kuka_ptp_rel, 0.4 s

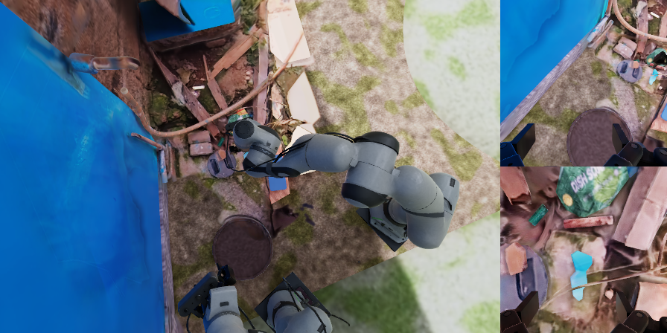R joints 25 47 -1 -96 2 142 46, 618 -36 90, 0 0 -100, -41 -91 1, 88. L joints 5 -64 7 -162 1 125 7, 343 363 502, 47 -2 -88, 2 -100 3, 88. Camera 415 130 1429, 10 -9 -99, -67 -74 0

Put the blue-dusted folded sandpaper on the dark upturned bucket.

R: PTP_REL {A1 -0.17, A2 4.56, A3 0.18, A4 2.18, A5 0.23, A6 2.39, A7 -0.32}
R: GRIP(57.6)
